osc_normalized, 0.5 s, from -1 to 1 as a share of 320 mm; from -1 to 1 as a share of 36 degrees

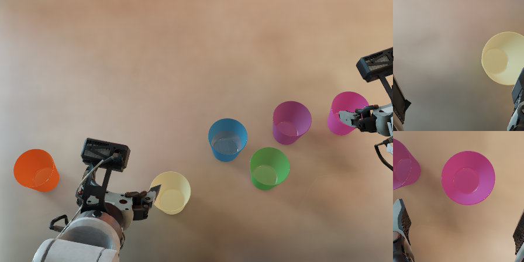R 503 -331 160, 62 11 -77, 17 -98 0, 104. L 437 132 160, 66 -25 -71, -36 -93 0, 104. Camera 191 50 994, 36 -7 -93, -18 -98 0

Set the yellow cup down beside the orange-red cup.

[-0.019, -0.003, 0.001, 0.012, -0.005, -0.002, -0.76, -0.041, -0.182, -0.128, 0.005, -0.005, -0.084, -0.76]
